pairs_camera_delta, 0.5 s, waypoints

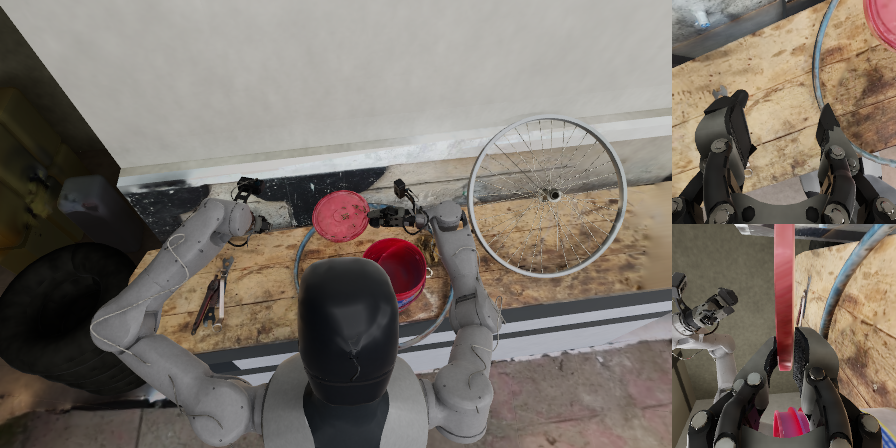R 111 -25 1237, -97 -4 22, 18 47 87, 13. L -222 2 1108, 13 8 99, 97 18 -14, 55. Camera 1199, -3 -55 -83

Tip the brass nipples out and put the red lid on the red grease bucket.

R: position x=-1 y=+3 z=+21 rotation rx=+4.2 ry=+7.0 rz=-4.9 grip=-13 | L: position x=-22 y=+13 z=-8 rotation rx=+0.5 ry=+0.4 rz=-0.3 grip=+5
